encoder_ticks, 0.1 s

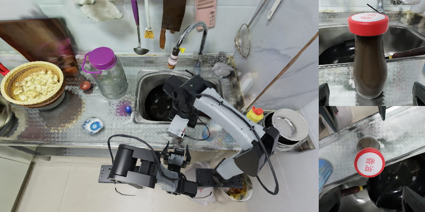R joints 44 90 91 -89 -1 -114, 192 -41 199, 0 3 -100, 37 93 3, 64. L joints -100 106 39 -28 -84 -96, 124 -32 76, 98 -17 -10, -16 -99 3, 85. Camera -99 35 845, 49 3 -87, 4 -100 -1
2547,3071,3081,1030,2034,749,64,909,3249,2492,1734,1087,957,85

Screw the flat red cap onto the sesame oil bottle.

2558,3072,3054,1040,2046,742,65,944,3299,2474,1893,1073,1075,85
